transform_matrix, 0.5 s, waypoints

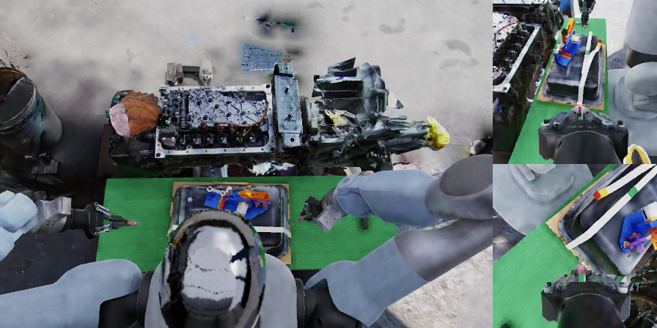R 278 -210 595, 6 29 -95, 62 73 27, 12. L 202 296 692, 16 -61 -78, -98 -21 -4, 8. Camera -28 -38 1726, 38 1 -92, 6 -100 1
right matrix: -0.779 0.624 0.063 0.278 0.612 0.734 0.294 -0.210 0.138 0.267 -0.954 0.595; gripper: 0.012
left matrix: 0.138 -0.977 0.159 0.202 -0.767 -0.208 -0.608 0.296 0.627 -0.038 -0.778 0.692; gripper: 0.008

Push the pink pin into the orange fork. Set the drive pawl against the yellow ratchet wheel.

right matrix: -0.920 0.369 0.128 0.356 0.366 0.698 0.615 -0.139 0.138 0.613 -0.778 0.678; gripper: 0.000
left matrix: -0.021 -0.999 0.049 0.262 -0.875 -0.005 -0.485 0.148 0.484 -0.053 -0.873 0.808; gripper: 0.000
